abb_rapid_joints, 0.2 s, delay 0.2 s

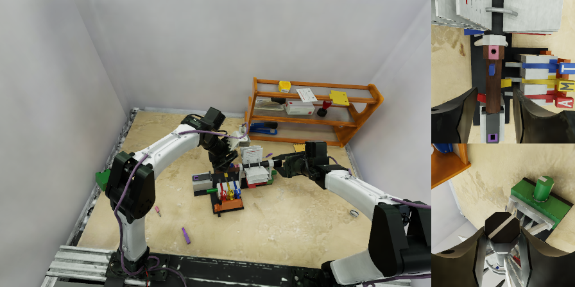R joints 13 91 53 -9 -9 86, 397 -171 111, 63 27 -72, -71 -18 -68, 38. L joints -30 110 95 -51 31 38, 347 40 143, 6 -62 -79, -96 -25 12, 44. Camera -83 53 819, 62 4 -79, 8 -100 2
T_ROB_R: MoveAbsJ [13.0,90.9,53.1,-9.2,-8.7,86.5], vmax, fine, tool0;
T_ROB_R: g_MoveTo 38.0;
T_ROB_L: MoveAbsJ [-29.8,110.4,95.4,-50.8,30.7,37.7], vmax, fine, tool0;
T_ROB_L: g_MoveTo 43.9;

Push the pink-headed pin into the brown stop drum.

T_ROB_R: MoveAbsJ [13.3,90.7,52.8,-9.2,-8.7,86.5], vmax, fine, tool0;
T_ROB_R: g_MoveTo 23.4;
T_ROB_L: MoveAbsJ [-26.5,102.3,92.8,-57.9,26.0,22.1], vmax, fine, tool0;
